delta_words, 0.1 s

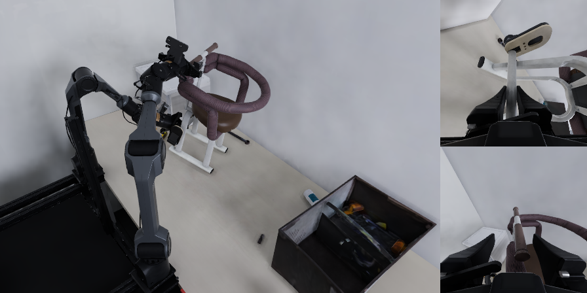R -107 454 1087, 41 15 90, 86 24 -44, 75. L -164 820 1203, 80 52 31, 59 -76 -26, 18. Camera 953, 0 61 79, 100 0 0

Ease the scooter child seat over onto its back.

R right 5 down 2 away 13 tipaway 1 close 1 L left 3 down 5 tipleft 2 close 18
